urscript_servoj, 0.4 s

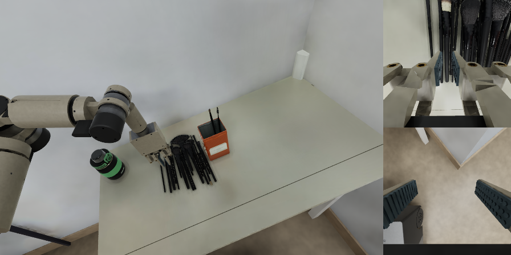R joints 118 -87 69 82 -9 -59 -154, 410 -447 -235, 32 -3 -95, -2 -100 2, 76. L joints -45 61 18 -99 -97 76 -105, 556 344 65, 0 0 -100, 60 -80 0, 14. Base. Head 25 53. Camera 341 19 607, 53 39 -75, 35 -91 -23
servoj([2.0552, -1.5212, 1.2052, 1.4358, -0.1609, -1.0214, -2.6892]) # right
rq_move(0) # right
servoj([-0.7767, 1.0616, 0.3118, -1.7300, -1.6913, 1.3271, -1.8310]) # left
rq_move(207) # left
set_base([0.000, 0.000, 0.0000])
set_head([0.4350, 0.9223])

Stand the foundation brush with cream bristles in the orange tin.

servoj([-0.7577, 1.0608, 0.3218, -1.7165, -1.6741, 1.3095, -1.8174]) # left
rq_move(205) # left
set_base([0.000, 0.000, -0.0002])
set_head([0.4332, 0.9212])
